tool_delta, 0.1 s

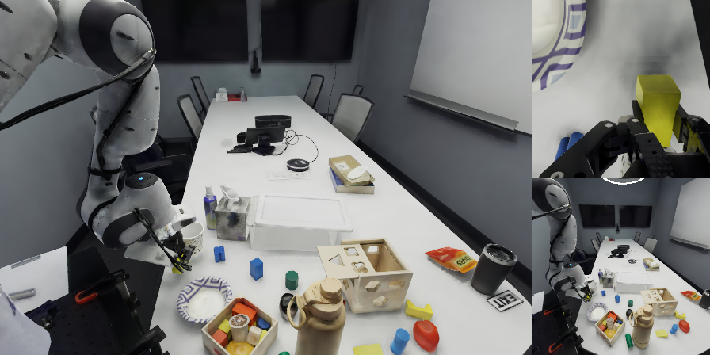R -274 614 604, 5 98 21, -96 -1 27, 30. Camera 664, 0 46 89, 100 0 0

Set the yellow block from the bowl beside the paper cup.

R498500523501499500470
